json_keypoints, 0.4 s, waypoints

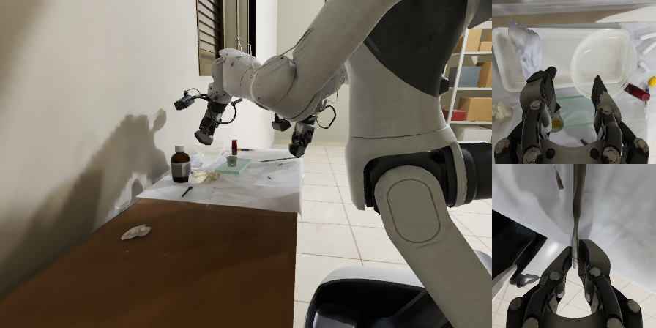R 218 -150 26, 18 16 -97, 65 -76 0, 8. L 503 -19 93, 42 -17 -89, 7 -97 22, 41. Camera 54 818 279, 33 -90 -28, -94 -34 0
{"right": {"points": [196.2, -169.7, 142.8, 208.8, -140.1, 26.4, 226.8, -160.9, 26.3]}, "left": {"points": [452.4, 1.3, 199.7, 505.4, -48.9, 99.7, 501.1, 10.7, 86.2]}}

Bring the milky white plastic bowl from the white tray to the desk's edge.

{"right": {"points": [195.8, -169.0, 143.5, 210.7, -142.2, 27.1, 223.8, -157.3, 27.0]}, "left": {"points": [472.3, -4.2, 159.3, 524.6, -54.6, 59.1, 520.2, 4.1, 45.5]}}
